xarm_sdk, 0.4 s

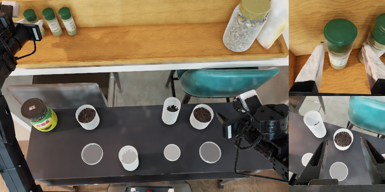R 278 -213 136, 75 32 -58, 39 -92 0, 52. L 596 413 157, 94 -8 -34, -8 -100 0, 52. Camera 6 15 776, 45 1 -89, 2 -100 -1
right.set_servo_cartesian([277.7, -213.4, 136.2, -179.6, -54.4, 22.6])
right.set_gripper_position(439)
left.set_servo_cartesian([596.0, 412.8, 157.1, -179.9, -70.4, -4.7])
left.set_gripper_position(434)

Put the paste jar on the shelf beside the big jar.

right.set_servo_cartesian([277.6, -213.2, 136.1, -179.6, -54.3, 22.5])
right.set_gripper_position(442)
left.set_servo_cartesian([545.4, 418.6, 169.4, -160.6, -69.3, -30.8])
left.set_gripper_position(473)
